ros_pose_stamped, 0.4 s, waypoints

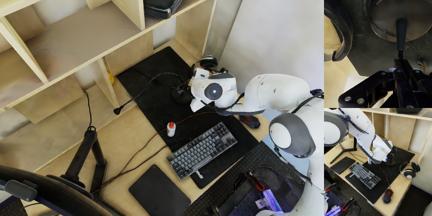R 736 -171 118, 60 -20 -77, 17 98 -12, 8. Camera 327 341 1101, 34 -30 -89, -65 -76 1
pose: {position: {x: 0.7365, y: -0.1713, z: 0.1176}, orientation: {x: 0.063, y: 0.939, z: -0.085, w: 0.327}}
gripper: {position: 0.0083}

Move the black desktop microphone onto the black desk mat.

pose: {position: {x: 0.7379, y: -0.1719, z: 0.1146}, orientation: {x: 0.064, y: 0.939, z: -0.085, w: 0.327}}
gripper: {position: 0.0000}
